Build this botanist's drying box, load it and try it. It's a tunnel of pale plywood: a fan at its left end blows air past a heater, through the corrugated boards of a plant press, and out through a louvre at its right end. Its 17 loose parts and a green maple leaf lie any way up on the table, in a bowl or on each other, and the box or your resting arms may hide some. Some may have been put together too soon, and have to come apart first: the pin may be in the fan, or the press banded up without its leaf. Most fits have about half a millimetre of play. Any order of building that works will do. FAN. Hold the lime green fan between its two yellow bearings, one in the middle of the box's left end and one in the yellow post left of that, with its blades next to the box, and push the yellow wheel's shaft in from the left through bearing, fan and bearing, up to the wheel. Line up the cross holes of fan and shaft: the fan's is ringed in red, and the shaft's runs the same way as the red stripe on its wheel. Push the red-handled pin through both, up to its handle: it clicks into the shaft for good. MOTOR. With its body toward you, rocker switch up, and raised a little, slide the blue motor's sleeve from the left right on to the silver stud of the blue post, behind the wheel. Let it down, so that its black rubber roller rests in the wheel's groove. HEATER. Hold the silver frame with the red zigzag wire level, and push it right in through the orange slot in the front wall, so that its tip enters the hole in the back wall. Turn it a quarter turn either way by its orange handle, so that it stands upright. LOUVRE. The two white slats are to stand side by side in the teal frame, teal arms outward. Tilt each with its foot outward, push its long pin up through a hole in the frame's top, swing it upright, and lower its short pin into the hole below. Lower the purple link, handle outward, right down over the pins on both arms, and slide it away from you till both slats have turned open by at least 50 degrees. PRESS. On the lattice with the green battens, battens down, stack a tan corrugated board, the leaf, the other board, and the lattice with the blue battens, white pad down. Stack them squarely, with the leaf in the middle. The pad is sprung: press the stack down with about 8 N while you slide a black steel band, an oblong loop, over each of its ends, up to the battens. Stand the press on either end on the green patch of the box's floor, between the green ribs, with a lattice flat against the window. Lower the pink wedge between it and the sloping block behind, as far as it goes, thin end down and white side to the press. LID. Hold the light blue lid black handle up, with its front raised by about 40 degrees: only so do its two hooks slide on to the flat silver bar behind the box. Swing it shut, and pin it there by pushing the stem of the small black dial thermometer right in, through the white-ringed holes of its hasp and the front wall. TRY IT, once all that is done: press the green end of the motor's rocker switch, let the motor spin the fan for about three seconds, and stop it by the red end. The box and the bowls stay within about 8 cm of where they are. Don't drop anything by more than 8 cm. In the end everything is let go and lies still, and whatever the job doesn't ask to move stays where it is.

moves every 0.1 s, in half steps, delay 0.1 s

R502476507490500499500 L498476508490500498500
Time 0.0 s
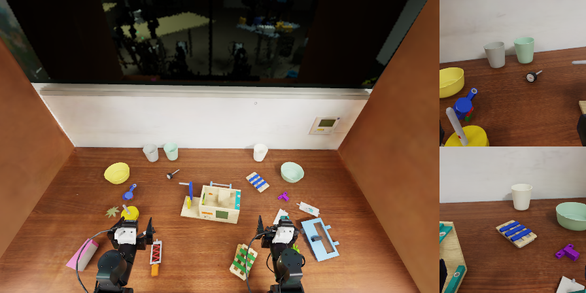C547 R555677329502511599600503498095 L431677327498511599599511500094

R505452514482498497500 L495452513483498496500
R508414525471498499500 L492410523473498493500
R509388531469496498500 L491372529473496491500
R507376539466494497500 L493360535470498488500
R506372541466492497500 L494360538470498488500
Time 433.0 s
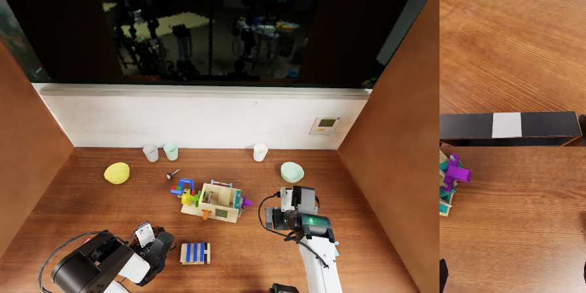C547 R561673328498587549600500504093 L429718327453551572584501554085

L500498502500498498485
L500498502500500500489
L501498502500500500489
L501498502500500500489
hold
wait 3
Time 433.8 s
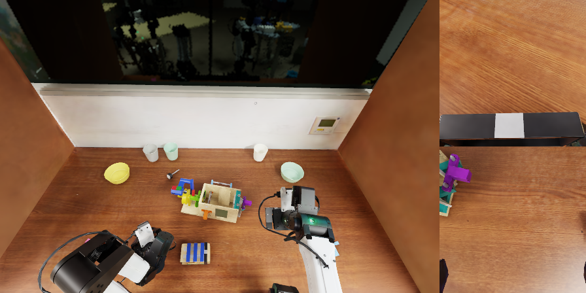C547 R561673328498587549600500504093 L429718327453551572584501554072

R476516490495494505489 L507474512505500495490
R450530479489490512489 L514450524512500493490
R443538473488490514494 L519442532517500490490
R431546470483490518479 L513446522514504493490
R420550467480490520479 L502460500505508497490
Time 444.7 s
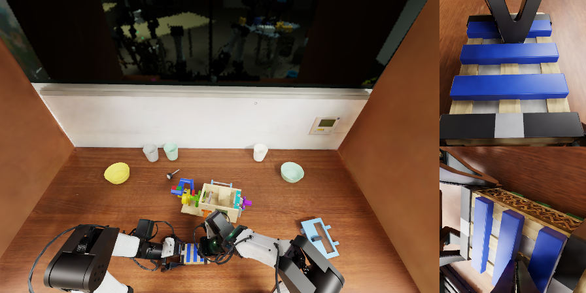C547 R486710306439579496577560521000 L474717307586550503503501400072

R527538484489502485500 L516500496
R525538484491502485500 L513500497
R525538484491502485500 L511498499497500497490
R527538484489502485500 L508498500
R527538484489502485500 L506498500
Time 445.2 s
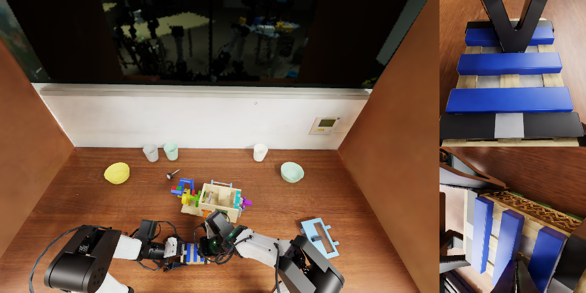C547 R486710306439579496577560521000 L476717307586550504504500400072

R525538484489502485500 L506498500
R525538484491502485500 L506498500
R525538484491502485500 L506498500
R527538484489502485500 L506498500
R527538484489502485500 L506498500
R525538484489502485500 L506498500
R525538484491502485500 L509498498
R525538484491502485500 L511498497499504498490
R527538484489502485500 L513496497
R527538482489502485500 L513496499499504496490
R525538484489502485500 L513496499501506496490
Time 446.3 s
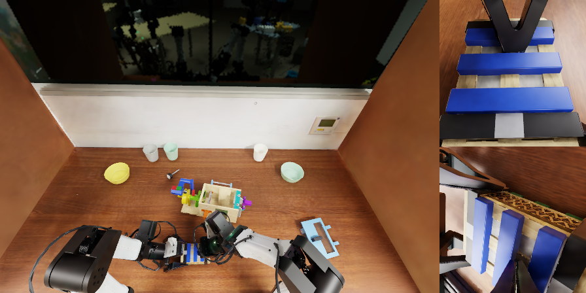C547 R486710306439579496577560521000 L476717307586550504505500400072

R525538484491502485500 L513496499499506496490
R525538484491502485500 L513496499501506496490
R525538482489502485500 L513496499501506496490
R525538484489502485500 L513496499501506496490
R525538484489502485500 L513496499501506496490
R525538484491502485500 L513496499501506496490
R525538484491502485500 L513496499501506496490
R512516493496500493500 L508498500500504498490
R501498502500500498500 L504498499
R494484509503500503500 L502500500500502500490
R491478512505500503500 L500500500
R488468515507500506500
R487460517507500506500
R485458517509500506500
R488456515507500506500
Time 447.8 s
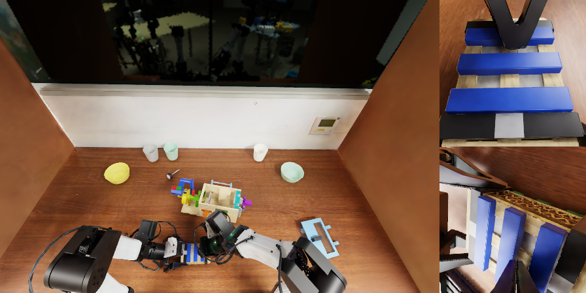C547 R486708306439579497577560521000 L476717307586550504505500400072

R491458512505500503500
R491460510
R493468511503500503500
R496478507500500500500
R497482505
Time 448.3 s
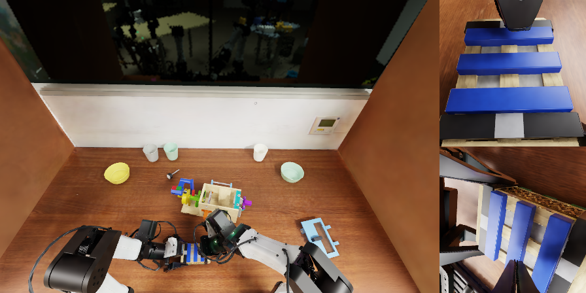C547 R487705305440580496577560520000 L476717307586550504504500400072

R493480511
R491480512
R491480512
R491480512
R491480512
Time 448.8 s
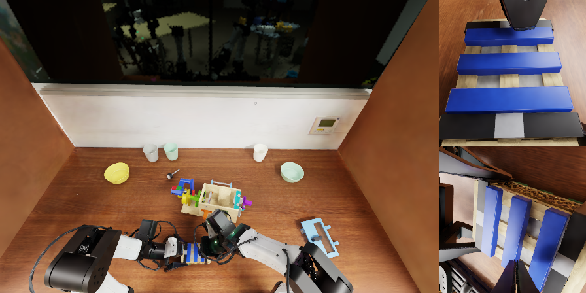C547 R487706304440580495578559520000 L476717307586550503504500400072

R491480512
R491480512
R494486509
R497492505
hold
hold
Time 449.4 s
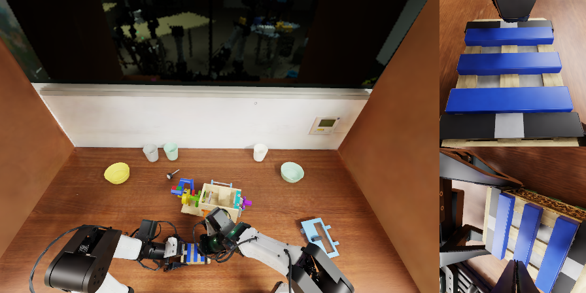C547 R486703306439579496577560521000 L476717307587550503504500400072

hold
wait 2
R525490515506504493500
R551478527513508489500
R542478529515508491500
R549474533519508490500
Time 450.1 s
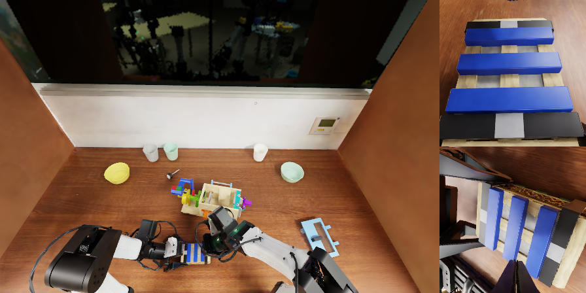C547 R491700307442581500580557520000 L476717307587550503504500400072

R563478529517508484500
R578476532520510480500
R579470537523510481500 L501486511504498501490
R582472535522510479500 L503472519506498500490
R582472535522510479500 L505458530511498499490
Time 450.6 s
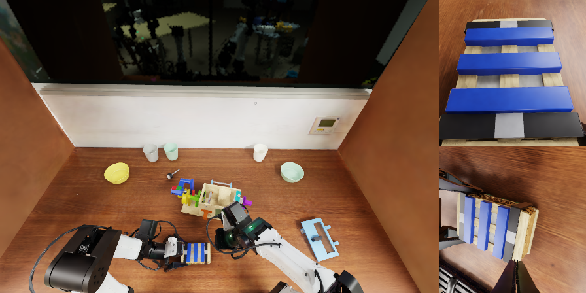C547 R504695310450586509586548518000 L476717307586551503504499400072

R560480530519506482500 L507458531511498497490
R563480529517506482500 L508446533516498494490
R572480527516506479500 L509438529515496491490
R583474532518508478500 L511428530517496490490
R561478526517506484500 L511438528515498491490
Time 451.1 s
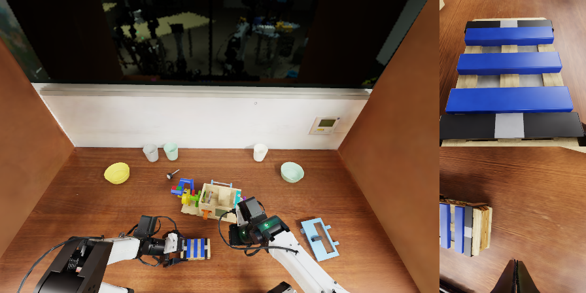C547 R518689315461590520592537516000 L476711310585552506506503400072

R561480526517504482500 L514436535519496490490
R573480523514506479500 L516428543524496488490
R584474526516508477500 L518416552530494487490
R564478523513506481500 L514428543526494488490
R564480523513504481500 L514428543526494488490
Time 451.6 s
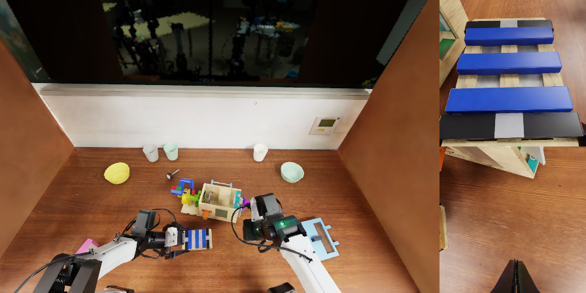C547 R532683319471590532596526513000 L478702316586548515509515402072

R573480523512506478500 L512426549526492488490
R585474524514508477500 L513416555530490487490
R563478518511504480500 L511426546526492488490
R563482518509504480514 L511424546526492488490
R571482522507506479506 L512418551528492487490
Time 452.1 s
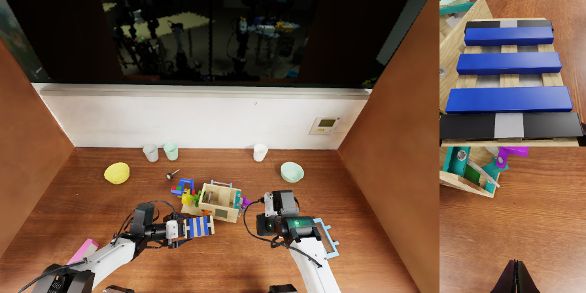C547 R546678324484589542599514509004 L479693325587540527515530406072

R580482525507508479500 L512408557532490488490
R563484529499508487500 L514410566532488488490
R545488532493508496507 L514414574532486488490
R526494527492506500507 L509432560523488489490
R499494527487506511517 L508438558521486491490
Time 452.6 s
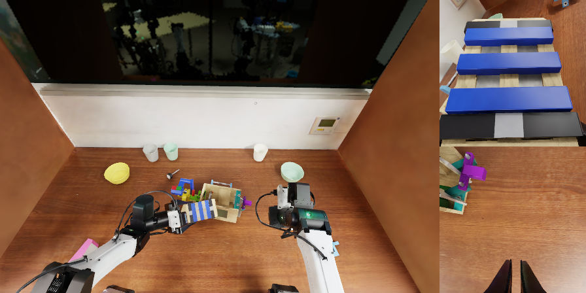C547 R557673330493589544600507502008 L482680337587528540523548415072

R475490525484508521514 L508428558527486490490
R465490530485510525507 L509418562530488489490
R457490530482512530516 L506414566532486490490
R448490532479514534516 L503414567534484490490
R451492531482514530508 L502422558530486489490
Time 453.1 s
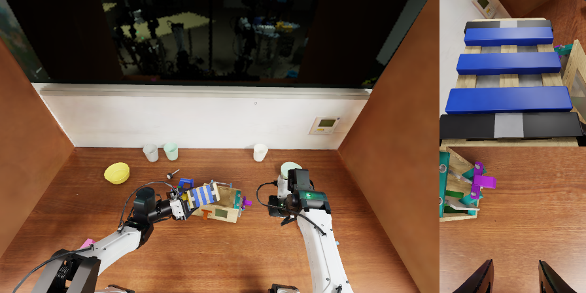C547 R554669334485592536598517497034 L484671347586518548530560425072

R445490531478514536516 L496430547525486490490
R440484534473516541515 L493440533523486491490
R431482542472518546522 L494450523518488494490
R427482543469518548516 L496458517512492495490
R426480541469520548522 L497464514510494494490
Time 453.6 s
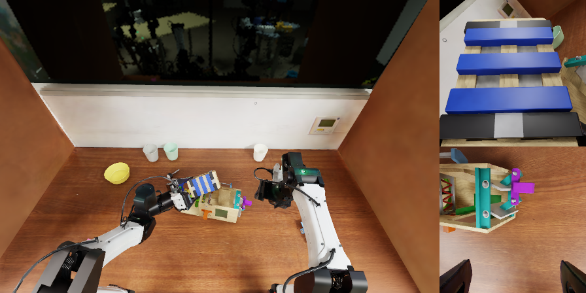C547 R544664341467591525592537485064 L484664353583509555536567435072

R425480543469520548515 L497462512510496494490
R426480541467520549517 L498464510510496494490
R424480540467518549510 L498464510509496496490
R423480542467518549507 L498470508507496496490
R424478540464518551500 L497478503505498497490
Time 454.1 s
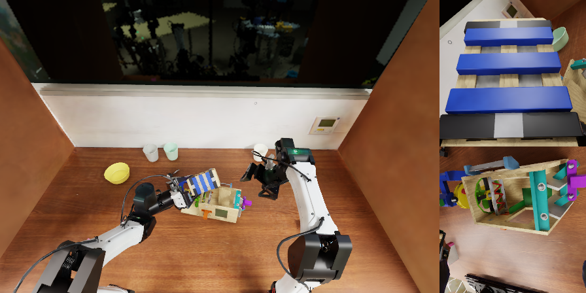C547 R532659350445582515576556468092 L483662354582507556537569437072

R424476540464518551500 L498484500
R424476540462518550500 L500488498
R424478540464516551500 L499488498
R430480538465514547500 L499492498
R447488528470512536500 L499494498
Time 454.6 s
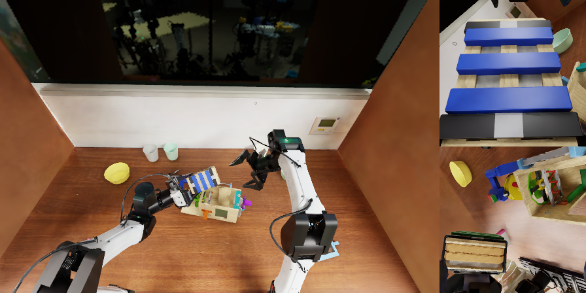C547 R520653359425566509554568451093 L483660355582505557538569438072

R454490525476510531500
R459492523478508528500
R466498518480506522500
R474502504484502514500
R479502493488500507500
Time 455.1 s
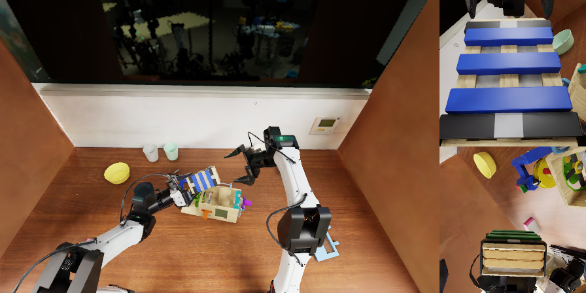C547 R514649363416554508540570441093 L483660355582505557538569439072

R482502489493500504500
R483500485495500503500
R486498482
R488496476
R488496476
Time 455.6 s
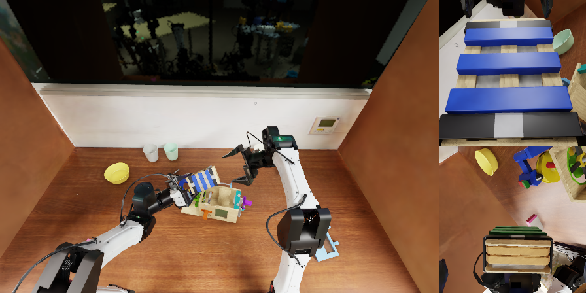C547 R512647361416554508539570440093 L483660355582505557538569439072

R490502483
R491506487
R492510492
R492512492
R492512492
R492512492
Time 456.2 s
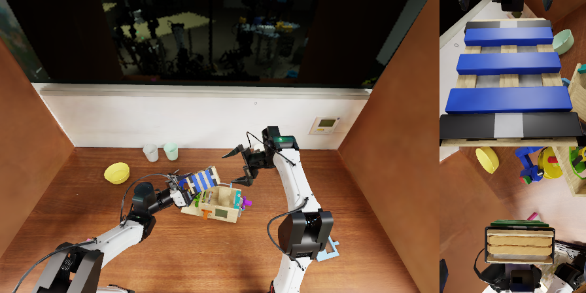C547 R512647360416553508539570440093 L483660355582505557538569439072

R494506492
R495502495
R497498497
hold
hold
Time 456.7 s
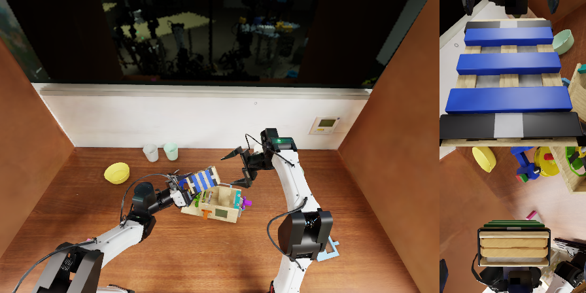C547 R511648359416553507539569439093 L483660355582505557538569439072

hold
hold
R494504499500498500500
R488508499
R479516501
R477518502
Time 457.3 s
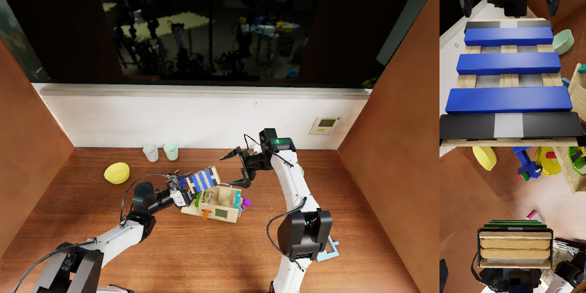C547 R509648359415553506539570440093 L483660355582505557538569439072

R482516499
R485514500494500499500
R489512501
R489512503
R488516505
